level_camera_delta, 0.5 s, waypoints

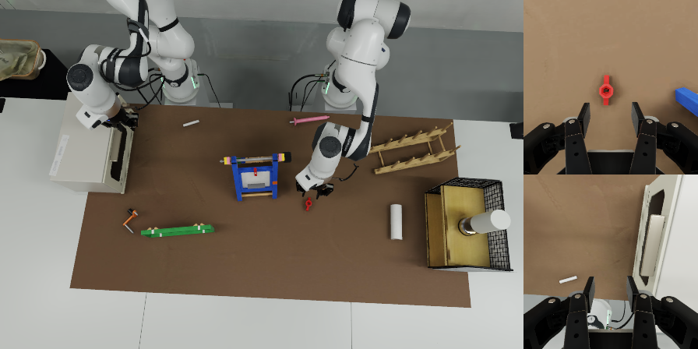R -480 1151 495, 0 100 0, -100 0 -2, 42. L 186 1345 294, -7 97 -25, -98 -2 19, 53. Camera 1449, 0 96 27, 100 0 0

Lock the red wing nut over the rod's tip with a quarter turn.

R500500500 L505529496499503498499
